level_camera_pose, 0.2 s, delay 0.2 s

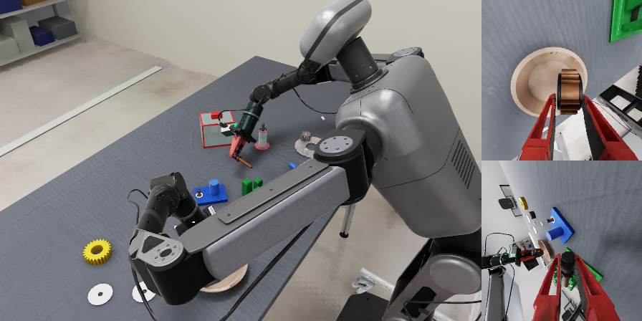R -20 809 1046, -40 62 -68, 50 77 40, 19. L -84 794 659, 33 93 17, 84 -37 39, 34. Camera 906, 0 63 78, 100 0 0
R495702512460562432550577540019 L479698415533593517584463539034

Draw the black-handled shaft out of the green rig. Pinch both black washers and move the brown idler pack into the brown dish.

R495702512460562432550577540000 L480698414533593517584463540000
